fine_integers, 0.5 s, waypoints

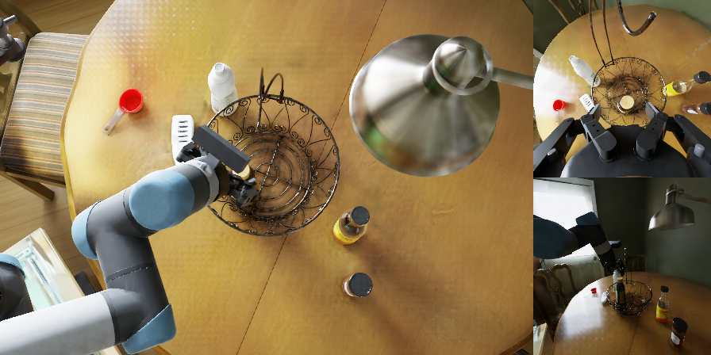R 475 -212 261, 47 -10 -88, -24 -97 -1, 85. Camera 255 -371 1282, 22 9 -97, 39 -92 0
47527,-21217,26054,29762,-3700,7597,8494

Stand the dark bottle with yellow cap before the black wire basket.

47487,-22048,25397,29711,-3368,7733,8494
